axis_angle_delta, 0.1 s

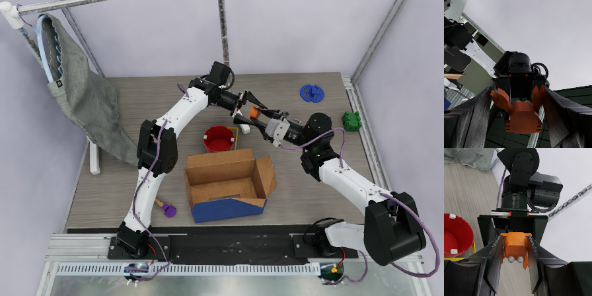R 337 -78 279, 46 88 7, 59 -37 72, 30. L 359 -95 244, -33 -92 -22, 61 -39 69, 58. Camera -175 17 950, 51 1 -86, -1 -100 -2

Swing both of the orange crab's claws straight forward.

right position: 0.0 -0.1 -0.8; rotation: -0.36 0.81 -0.46 1.6; gripper: 0.0
left position: -0.4 0.3 0.7; rotation: -0.69 -0.15 -0.71 2.0; gripper: 5.0
